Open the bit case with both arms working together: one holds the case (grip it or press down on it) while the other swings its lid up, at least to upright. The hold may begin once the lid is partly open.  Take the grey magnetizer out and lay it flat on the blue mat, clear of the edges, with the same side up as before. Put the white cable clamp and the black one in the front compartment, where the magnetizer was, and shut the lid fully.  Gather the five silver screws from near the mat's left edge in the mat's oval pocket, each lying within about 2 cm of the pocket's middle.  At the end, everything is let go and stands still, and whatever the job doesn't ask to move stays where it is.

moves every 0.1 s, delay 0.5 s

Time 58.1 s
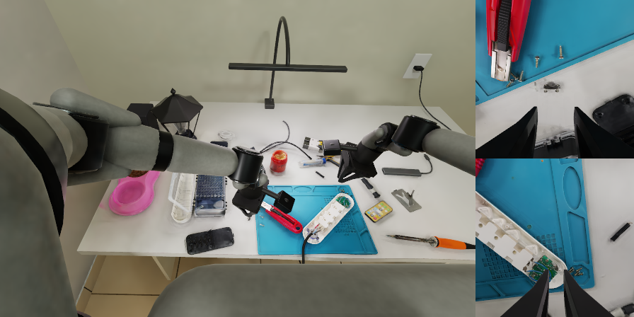C547 R575637357474597500514504599013e612555276 L509649338500600500458500409032e448548302

L502507501
L501506502
L501504502
L502502502
L503500501
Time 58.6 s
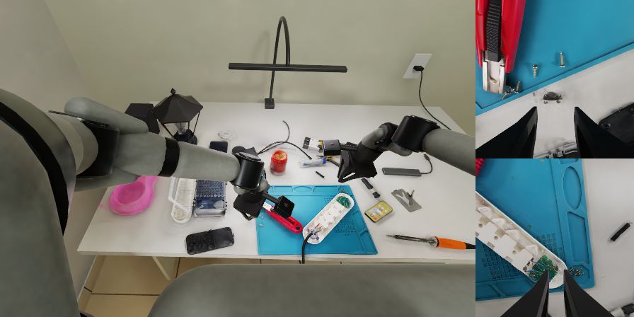C547 R575637357474597500514504599013e612555276 L509654338500600500457500410033e450551302

L503500501
L503500501
L503500501
L502500501
hold
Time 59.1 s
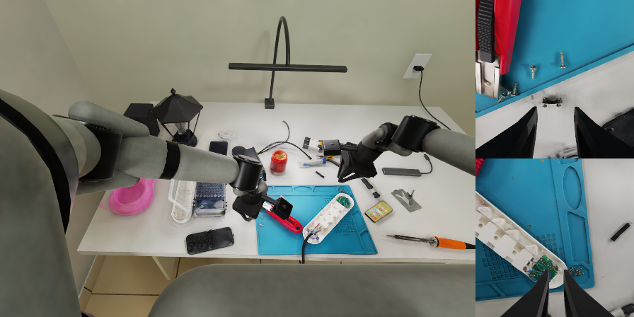C547 R575637357474597500514504599013e612555276 L509656338500600500457499410033e450552302

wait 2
L500503502
L499506504
L499505503
L501505502
L502506501
L501505500
L501504500
